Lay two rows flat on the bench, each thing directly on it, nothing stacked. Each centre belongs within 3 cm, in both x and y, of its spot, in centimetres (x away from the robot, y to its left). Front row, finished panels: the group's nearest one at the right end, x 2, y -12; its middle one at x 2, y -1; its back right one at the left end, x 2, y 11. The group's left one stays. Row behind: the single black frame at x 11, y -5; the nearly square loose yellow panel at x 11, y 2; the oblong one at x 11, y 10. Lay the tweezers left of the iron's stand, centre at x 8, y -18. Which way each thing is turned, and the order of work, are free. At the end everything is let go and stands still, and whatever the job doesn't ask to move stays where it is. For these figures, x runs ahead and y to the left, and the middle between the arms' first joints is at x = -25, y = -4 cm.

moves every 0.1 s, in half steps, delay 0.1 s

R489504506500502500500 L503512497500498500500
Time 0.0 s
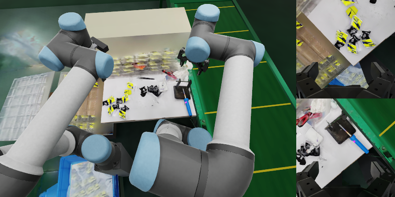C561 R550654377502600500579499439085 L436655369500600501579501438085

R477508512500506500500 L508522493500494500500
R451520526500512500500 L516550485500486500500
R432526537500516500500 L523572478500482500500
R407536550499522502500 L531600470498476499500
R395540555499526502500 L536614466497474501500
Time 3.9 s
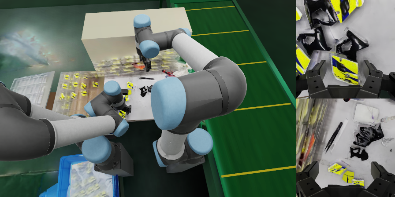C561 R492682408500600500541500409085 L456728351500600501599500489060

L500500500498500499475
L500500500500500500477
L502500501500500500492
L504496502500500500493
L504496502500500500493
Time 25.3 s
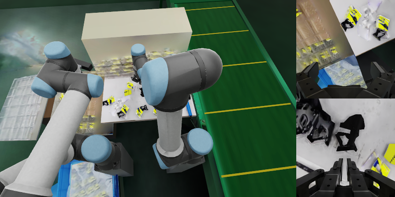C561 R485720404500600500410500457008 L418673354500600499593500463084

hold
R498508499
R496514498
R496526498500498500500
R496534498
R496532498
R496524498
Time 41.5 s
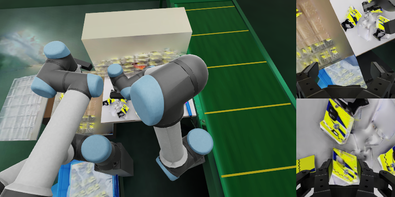C561 R456727376500600500400500503040 L418673354500600499593500463084

R501506498
R503506499
R503504499
hold
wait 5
R500500500500502500514
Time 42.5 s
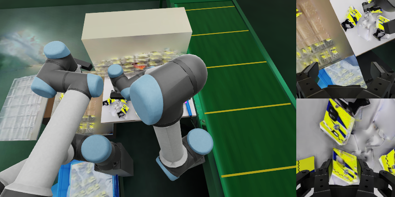C561 R457727376500600500400500503040 L418673354500600499593500463084

R500500500500502500511
R500498500500502500511
R500496500500500500506
R500480500
R499464502
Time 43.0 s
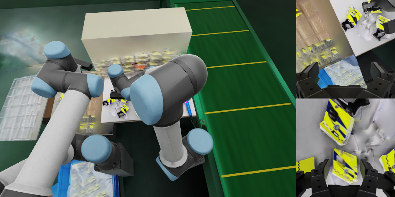C561 R457727376500600499400500504051 L418673354500600499593500463084

R503448508504506502500
R508444517505512504500
R526456538509534509500
R540472556512552512500
R560488580518576517500
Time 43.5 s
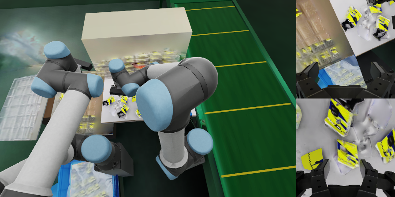C561 R460718380497600503401497516051 L418673354500600499593500463084

R568492593522588519500
R580496605525600522500
R582494610525604522500
R584496609525604522500
R581498606525602522500
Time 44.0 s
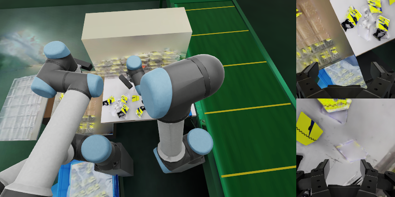C561 R476717402492596525439475575051 L418673354500600499593500463084

R574500593521590521500
R567498584520580518500
R548498559512556512500
R534498542509540509500
R514498522505518504500
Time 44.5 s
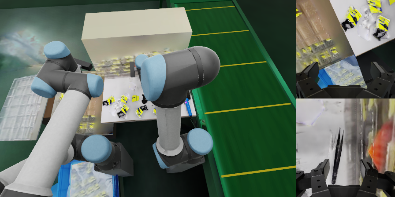C561 R491717420500591542497458591051 L418673354500600499593500463084

R506498511504508502500
R500498504
hold
hold
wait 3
R500498504500500500460
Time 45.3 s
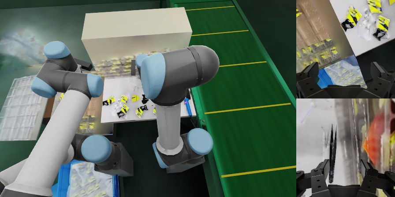C561 R492717422501590544502456590051 L418673354500600499593500463084

R502498510500500500460
R502502514500500500460
R503508517500500500470
R501522512500500500485
R502534505500500500495
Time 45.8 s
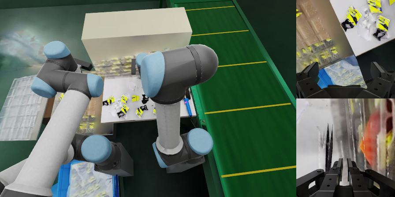C561 R492718425501590544502456590006 L418673354500600499593500463084

R500544500
R501546498
R501536498
R501524498
R501512498
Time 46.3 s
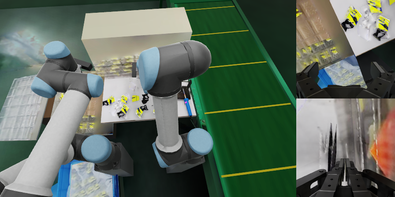C561 R492726425501590544503456590003 L418673354500600499593500463084

R501508498
R501504498
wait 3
R502500496
R501500494
R501498489
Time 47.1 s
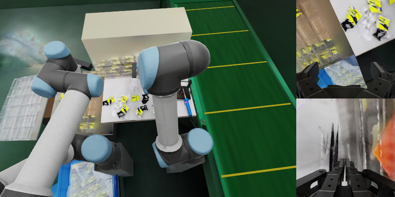C561 R492727425501590544502456590003 L418673354500600499593500463084

R500498487
R499496482
R498496481
R497496479
R497496479
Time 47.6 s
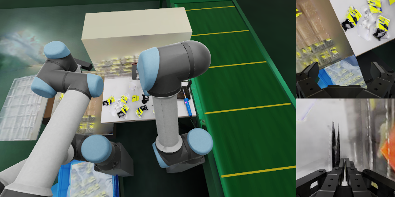C561 R493728421502590544502456590003 L418673354500600499593500463084

R498496479
R498496481
R498496486
R496498489
R498494495
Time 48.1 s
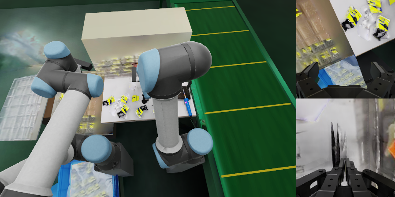C561 R492728418501590544502456590003 L418673354500600499593500463084

R497492497
R498486495487500500497
R500484491471500500497
R499484488451500502497
R500488487441500504500
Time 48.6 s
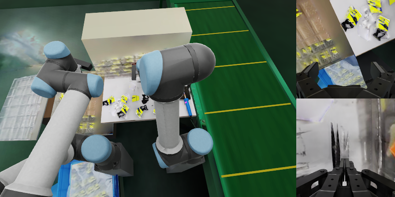C561 R492726416502595533502467594001 L418673354500600499593500463084

R498492490446500504500
R499494493457500502500
R499496497478500501499
R500496500491500500499
hold
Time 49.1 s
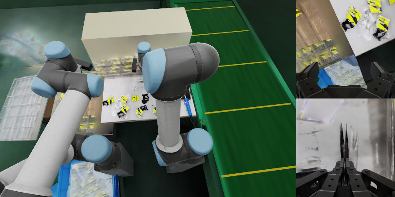C561 R492725414500600499503501600001 L418673354500600499593500463084

hold
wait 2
R497498501498500499522
R498498499497498501522
R496502498496496500521
R497506497496496500508
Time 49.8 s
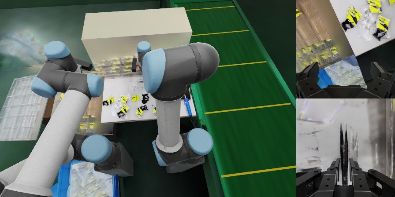C561 R492725414500600499502501600019 L418673354500600499593500463084

R498510499
R498514499
R498514499
R498514499
R501510498
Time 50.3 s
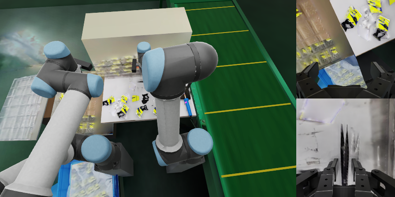C561 R492727414500600497501503600023 L418673354500600499593500463084

R501508498
R499504497
R499504497
R499504497
hold
hold
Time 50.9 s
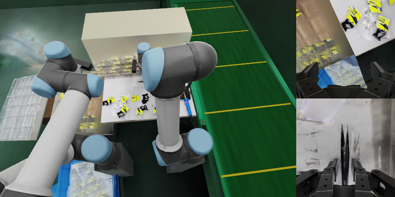C561 R492728414500600497501503600023 L418673354500600499593500463084

hold
hold
hold
R500500500498500499491
R500500500498498499491
R500500500500500500491
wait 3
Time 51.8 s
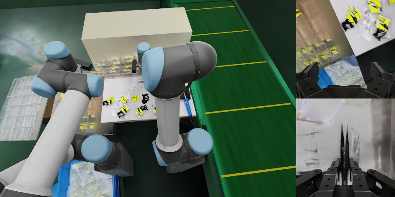C561 R492728414500600497501503600014 L418673354500600499593500463084

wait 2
R500490500
R500480500
R500462500
R499450502
R500450504
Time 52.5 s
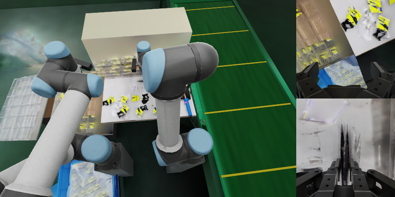C561 R492725413500600496501504600014 L418673354500600499593500463084

R500458504
R500476504
R500484504
R499492506
R499492506
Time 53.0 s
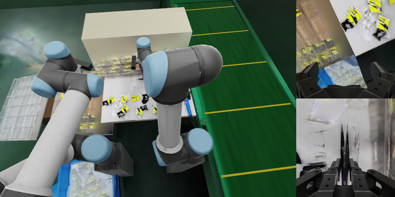C561 R492719413500600496501504600014 L418673354500600499593500463084

R499494506
R500494504
R498496504
R499496502
hold
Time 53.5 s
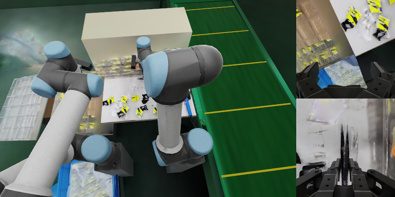C561 R492718413500600496501504600014 L418673354500600499593500463084

hold
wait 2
R501494483500486500500
R503490464500472500500
R506486426499442502500
R507488398501422503500
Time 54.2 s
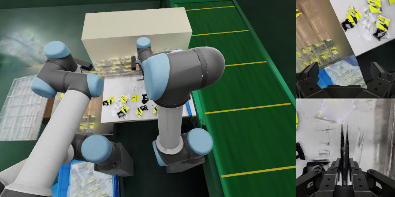C561 R492717410500600497489503599014 L418673354500600499593500463084

R519492372501396503500
R529496366502386501500
R563500368502378501500
R587502377504376502500
R613506411504386502500
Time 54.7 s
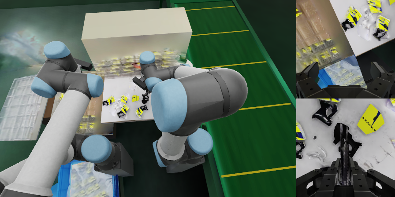C561 R500715382501600498419502559014 L418673354500600499593500463084

R620508436502394501500
R615520474500420500500
R603530490500440500500
R569544503500470500500
R542550499500488500500
